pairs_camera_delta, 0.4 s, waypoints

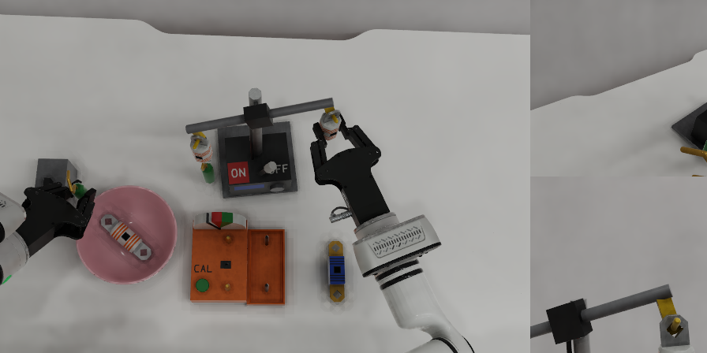R 87 -62 911, -38 -88 28, 92 -36 12, 26. L -243 23 903, 39 -43 82, 86 49 -15, 17. Camera 1057, 0 -31 -95

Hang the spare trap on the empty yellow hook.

R: position x=+0 y=+0 z=+0 rotation rx=-0.2 ry=+0.0 rz=-0.3 grip=+17 | L: position x=+54 y=+10 z=+4 rotation rx=-0.1 ry=+2.0 rz=+5.6 grip=-17
